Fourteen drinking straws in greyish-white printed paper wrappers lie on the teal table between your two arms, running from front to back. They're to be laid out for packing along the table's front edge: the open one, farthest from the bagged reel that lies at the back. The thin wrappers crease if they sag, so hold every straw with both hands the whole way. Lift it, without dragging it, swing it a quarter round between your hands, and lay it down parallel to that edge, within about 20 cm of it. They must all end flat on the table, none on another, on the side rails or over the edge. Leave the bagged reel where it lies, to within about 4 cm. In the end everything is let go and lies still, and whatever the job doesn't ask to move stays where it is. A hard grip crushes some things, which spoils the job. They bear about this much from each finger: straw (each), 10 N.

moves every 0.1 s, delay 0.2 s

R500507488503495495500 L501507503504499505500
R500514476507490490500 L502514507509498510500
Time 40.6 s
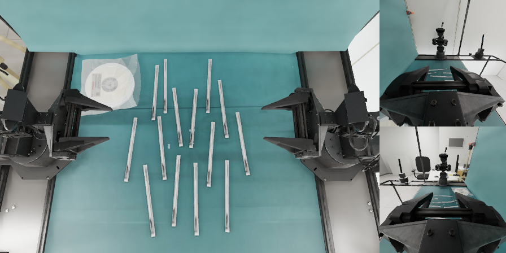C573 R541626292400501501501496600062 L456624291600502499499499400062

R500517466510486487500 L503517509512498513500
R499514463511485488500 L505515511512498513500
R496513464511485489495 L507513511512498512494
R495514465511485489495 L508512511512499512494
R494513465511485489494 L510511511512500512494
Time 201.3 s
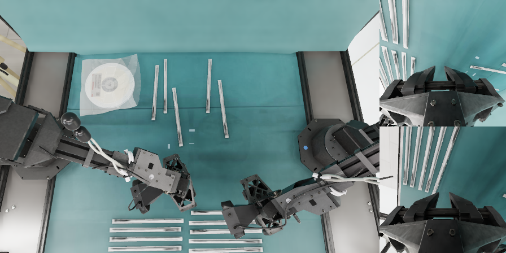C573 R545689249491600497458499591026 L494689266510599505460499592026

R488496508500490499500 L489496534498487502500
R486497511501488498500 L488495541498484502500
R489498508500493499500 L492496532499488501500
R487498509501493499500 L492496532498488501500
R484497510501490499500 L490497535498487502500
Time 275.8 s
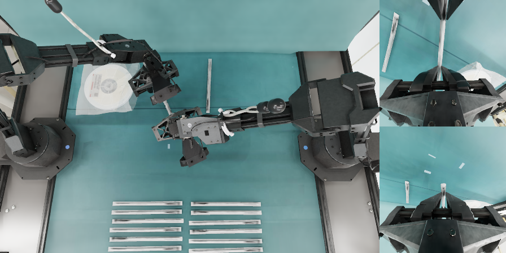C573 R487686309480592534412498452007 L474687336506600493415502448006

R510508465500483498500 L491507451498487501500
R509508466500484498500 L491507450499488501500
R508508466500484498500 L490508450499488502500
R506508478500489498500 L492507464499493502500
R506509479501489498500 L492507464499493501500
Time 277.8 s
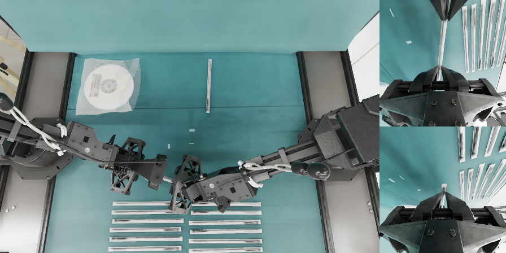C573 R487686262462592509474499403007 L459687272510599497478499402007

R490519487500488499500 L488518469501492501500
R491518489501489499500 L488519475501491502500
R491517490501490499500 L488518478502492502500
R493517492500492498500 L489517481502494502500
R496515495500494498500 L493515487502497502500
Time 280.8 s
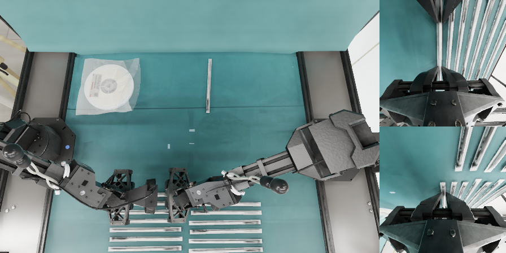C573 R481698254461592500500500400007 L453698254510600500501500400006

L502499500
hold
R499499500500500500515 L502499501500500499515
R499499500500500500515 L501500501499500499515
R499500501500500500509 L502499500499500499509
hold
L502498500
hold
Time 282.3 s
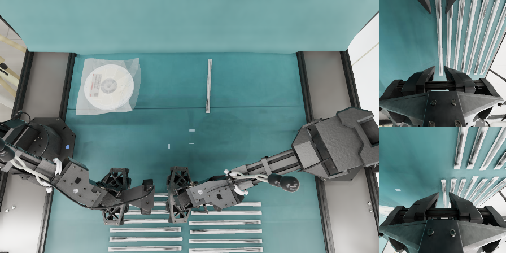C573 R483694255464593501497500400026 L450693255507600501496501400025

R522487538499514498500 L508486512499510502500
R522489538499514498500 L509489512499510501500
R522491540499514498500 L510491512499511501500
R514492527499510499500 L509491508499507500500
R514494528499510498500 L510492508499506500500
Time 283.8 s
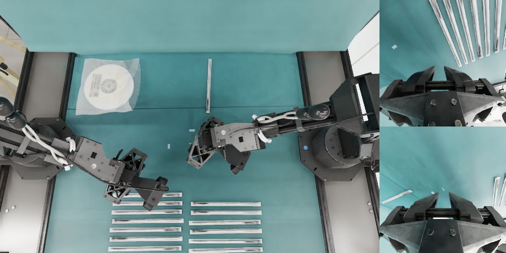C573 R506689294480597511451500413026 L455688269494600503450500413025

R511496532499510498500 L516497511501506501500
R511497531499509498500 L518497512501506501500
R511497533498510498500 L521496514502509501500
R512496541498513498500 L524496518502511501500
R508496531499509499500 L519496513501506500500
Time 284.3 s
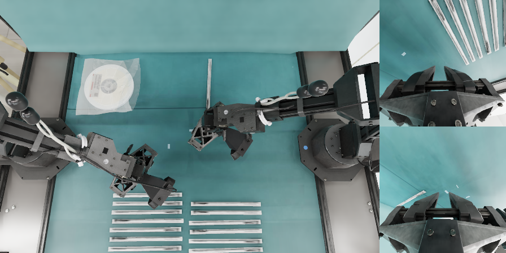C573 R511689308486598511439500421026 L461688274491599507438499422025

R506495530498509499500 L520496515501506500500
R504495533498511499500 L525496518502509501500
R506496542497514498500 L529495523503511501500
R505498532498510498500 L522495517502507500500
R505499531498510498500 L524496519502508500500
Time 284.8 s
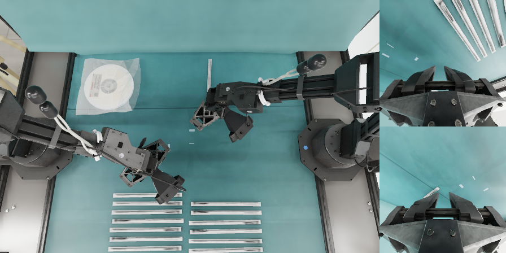C573 R514688320490599510428500430026 L468688280489599511427499431025

R504500534497512498500 L530496522503511501500
R505499541497514498500 L534495527503512501500
R504499542497516498500 L535495531503511501500
R503499539496515498500 L535494533504511501500
R502499536496515498500 L536494533504512500500
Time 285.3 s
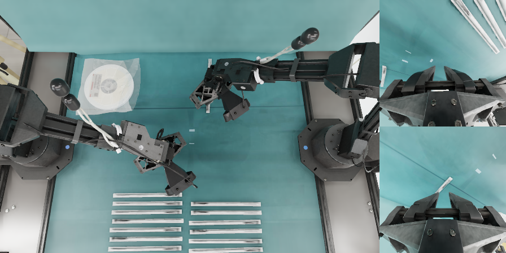C573 R516687337495600507416500446026 L479688290488598518415499447025

R501499525498511499500 L526494523502507499500
R501501523498511499500 L525494524502507499500
R500500523497512499500 L529495526503510499500
R501501527496514499500 L533496533504511499500
R502500522497510499500 L524495525503506499500
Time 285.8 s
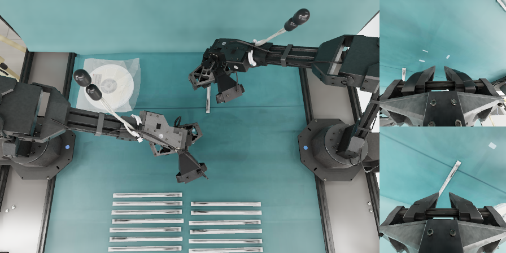C573 R516688348499600503408500460026 L490689300489596524407498462025

R502501520498510499500 L524494527503507498500
R500501518497512499500 L527495529503510499500
R500502521496514499500 L532495535504511498500
R501501517498510500500 L523494528503506498500
R501500516498511500500 L522494529503506498500
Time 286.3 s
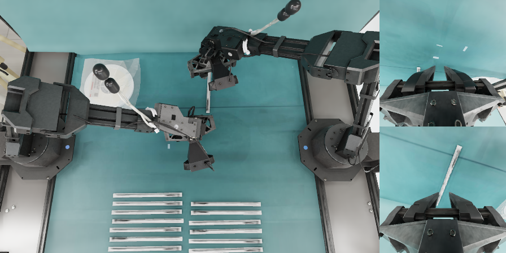C573 R517689356501600498403500475026 L500690311491595530402498478025

R500500515497512500500 L525494531503510498500
R500501516496513500500 L527494534504510498500
R501500513497510500500 L521492530503507497500
R501499510498509500500 L519491526503506497500
R501498508498509501500 L517491522502506497500
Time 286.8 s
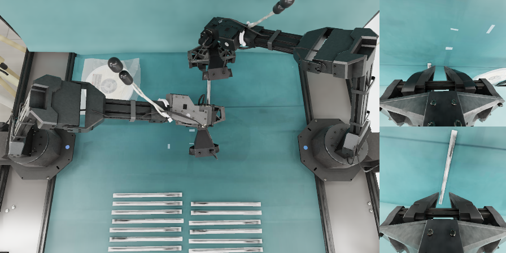C573 R517690361501600494401501489026 L508692321494594535400497491025

R501499507498508501500 L516490521502505496500
R501498508499508501500 L514490520502504496500
R501498507499507500500 L513488518502503496500
R501497506499505500500 L511489516502502497500
R500497506499505501500 L511489514502502497500
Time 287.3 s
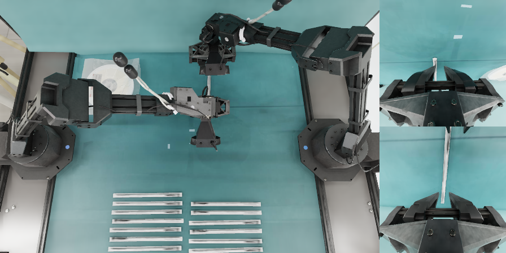C573 R517691363501600491400501499026 L512692329498593537400498501025

R500497506500505501500 L511488513502502497500
R501498506499505500500 L510488514502502497500
R501497506499505500500 L509488514501502497500
R501497506500504501500 L507489511501501497500
R501497505 L506488509501500497500
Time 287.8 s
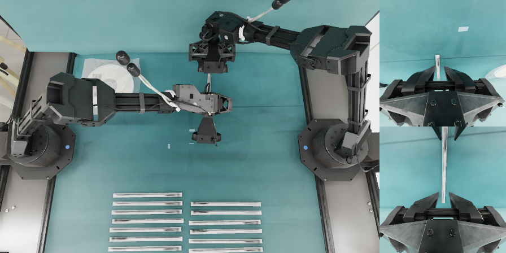C573 R517691364501599489400501504026 L515693332500592539400498505025

R501497504 L506488506501499497500
R501497503 L506487506501499497500
R501497503 L505488506501499497500
R501496502 L505488506501500497500
R500497501 L504490505
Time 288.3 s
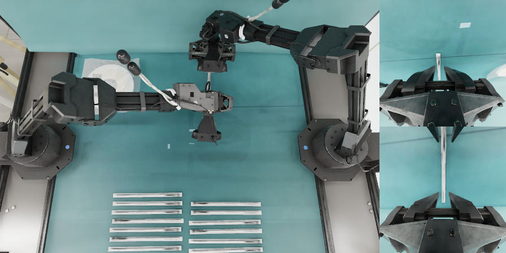C573 R517691365500599489400501505026 L515692333500592539400498506025

R500497501 L503490504
R500498501 L503491502
R500497501 L502493501
R500498500 L502494500
R499498500 L501494500
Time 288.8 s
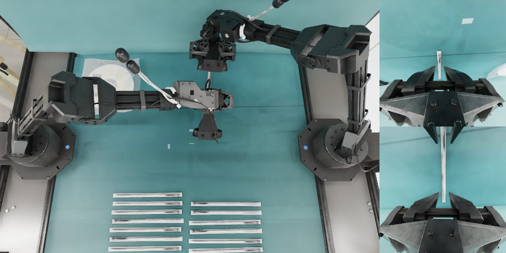C573 R518691365500599489400501506026 L516691334501592540400499505025

R500498500 L501495500
L501497500
hold
hold
hold
hold
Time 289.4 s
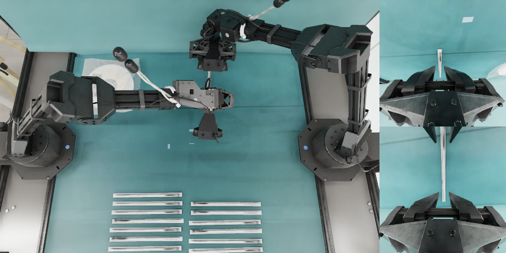C573 R518690365499599489400500506026 L516690334502592540400500506025

R500506500 L499507501
R500511500 L499512503
R500514499 L499514504
R501516498 L496518503
R502517498 L495520502
R502519497 L494524500499499503500
R502519497498500498500 L492527500499499504500
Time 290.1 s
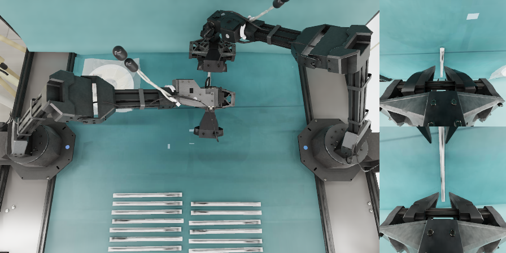C573 R517692366498600491400498507026 L518690335506591540400503506025

R503520497498500498500 L491529500499499504500
R503520497498500498500 L492528500499499504500
R503517497498500498500 L492525499499499504500
R503513497498500498500 L492522500499499504500
R503511497 L492521500499499504500
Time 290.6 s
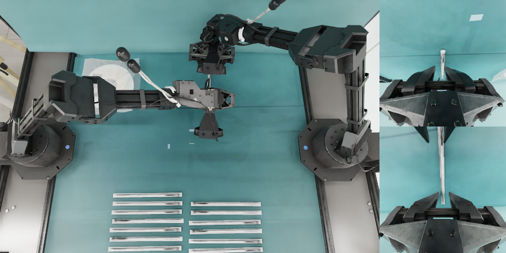C573 R517695366497600491400498507026 L518693335507591540400504507025

R503511497 L491520500499499504500
R503511497498500498500 L491520500499499504500
R503509498 L491520499499499505500
R501505499 L494515499500499504500
R500502500 L496508500
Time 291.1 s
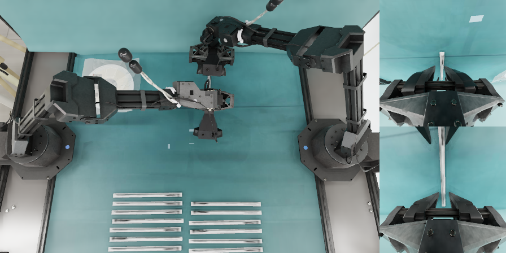C573 R517698365499599490400500507026 L517696335505592540400502507025

L499503499
L499502499
hold
hold
hold
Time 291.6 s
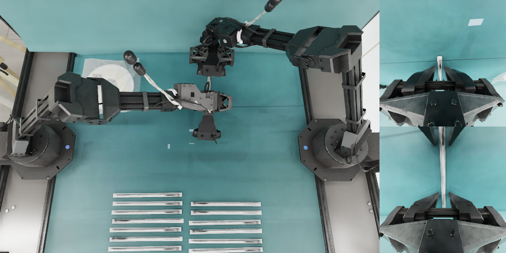C573 R518698365499599489400500507026 L516698336503592540400500506025

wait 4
R500499501500499500481 L500500500500500500482
R500499500500499500481 L501500500500500499482
R500499501500500500490 L500501500500500500490
hold
hold
hold
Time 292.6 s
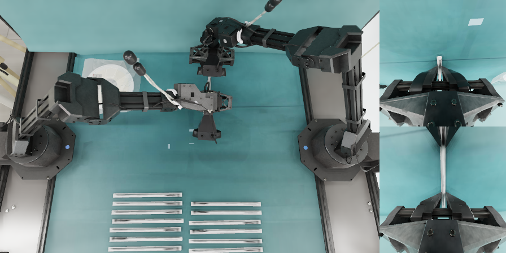C573 R518698365499599489400500507007 L516698336502592540400500506007

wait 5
R500485500 L500486500
R500470500 L500470500
R499472500 L501471500
R498478502 L504474500
R499487502 L505481500500500497500
R499489502 L505483501500500497500
R498490502 L506483501500500496500
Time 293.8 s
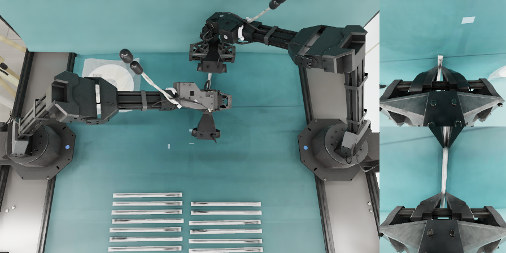C573 R518694365501599487400501507007 L515695335500592540400497506007

R498490503 L506485502500500496500
R499493502 L505490501
R499496501 L502496501
R499498500 L501498500
hold
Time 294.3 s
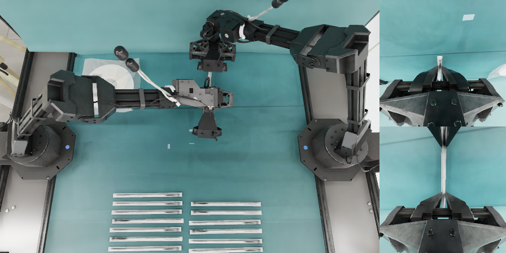C573 R518691365500599488400500507007 L516691336502592540400500505007

hold
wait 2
R502498494500503500500 L499499493500504500500
R505496488500507500500 L497497488500507501500
R510495474500512500500 L495496477500513501500
R513496464499516499500 L493496467500517501500
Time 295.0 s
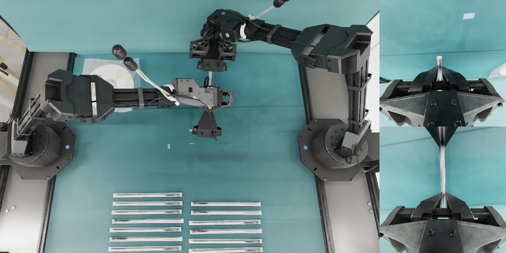C573 R518690365498599490401500511007 L516689335505592540400501509007

R509497467499512499500 L494498470500515501500
R509501465499512499500 L493502469500514501500
R512505461499514499500 L492505467500516502500
R512505461499513499500 L492506467500515502500
R511505459499512499500 L493506466500515502500
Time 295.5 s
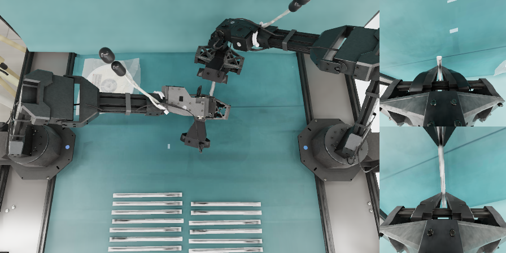C573 R523687353496599491405500532007 L515687325513592538404502528007

R512506457499513499500 L493506466500515502500
R512506456499513499500 L493507466501516502500
R511506454498513499500 L494506464500515501500
R511506454498513499500 L494507465500515502500
R511506453498513499500 L494507465500515502500
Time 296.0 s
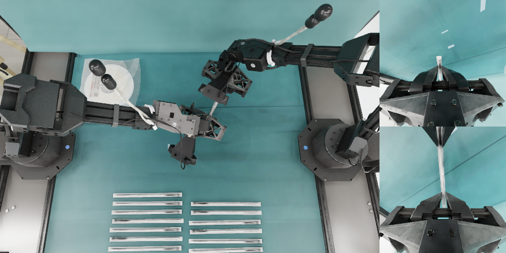C573 R527687337494600492415499552007 L513686311521592534413501549007

R508507466499508499500 L495507476500510501500
R508508466499507499500 L495507477500510501500
R510508462499510499500 L494507476501512502500
R511507455499512498500 L495507470501514502500
R508508464498507498500 L495507478500510502500
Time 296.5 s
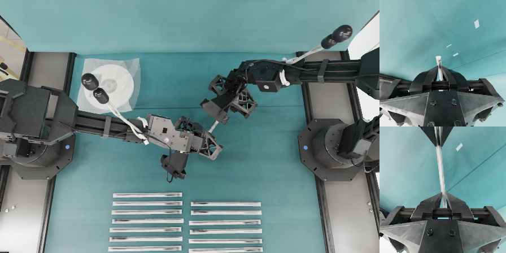C573 R530686322492599493426498567007 L513686299527591530424502565007

R508508465498507498500 L496507479500509501500
R509508462499510498500 L495508478501511502500
R510508455499511498500 L495507473501513502500
R507508466499506499500 L496508480500509502500
R508508466499506499500 L496508482500509501500
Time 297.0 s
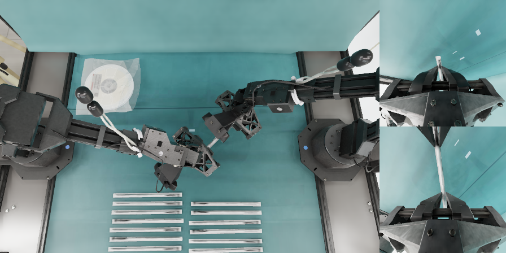C573 R534686306491599494441499581007 L512686285532591524438501579007

R509507464499510498500 L497507482501510501500
R509507459500510498500 L496508477501512502500
R508507455500510498500 L497507476501513501500
R509508456500511499500 L498507476500513501500
R507508461500509499500 L498507480500512501500
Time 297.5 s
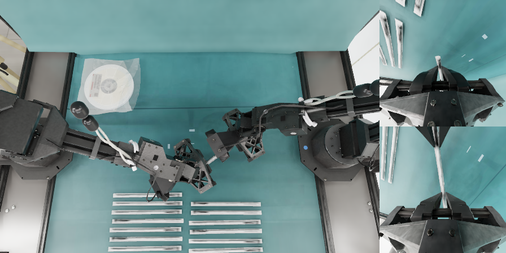C573 R536686291490599496456499590007 L512686274536591518453501588007

R507508461500509499500 L499507481500512501500
R507508460500511499500 L500507481501513501500
R506507464500509499500 L500507483501511501500
R506511464500509499500 L502510483500511501500
R505515463500512499500 L503514482500513501500
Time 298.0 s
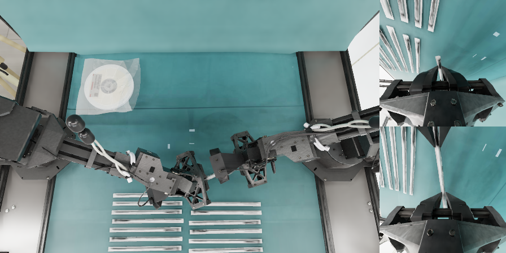C573 R539687274489599497474500597007 L511686264539591511472500596007

R505516466501510498500 L503516484500511501500
R503516469501509498500 L503519485500512501500
R502515473501509498500 L502521486501511502500
R501514475501509499500 L501521487501510502500
R500513479501507499500 L500520489501508502500
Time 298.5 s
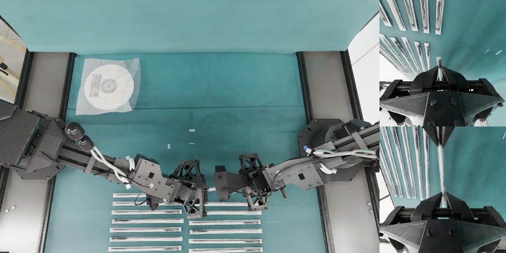C573 R541689261489599498491501600007 L512687257541591504489501599007

R500511486502504499500 L500518493500506502500
R499514494 L500522497500503502500
R499517498 L500525500
R499518500 L499526501
R499518501 L499525502501499503500
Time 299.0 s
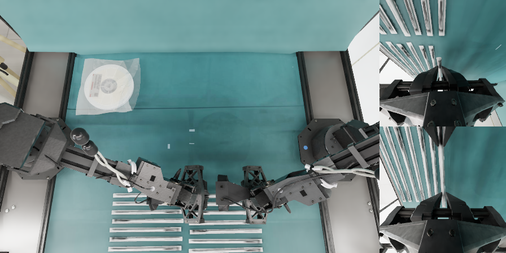C573 R542691254489599499501501600007 L513689253542591499499501600007

R499517502 L499525502501499503500
R500518503 L499526503
R501517503 L499524503
R502515504 L499521503
R502512504 L499518503
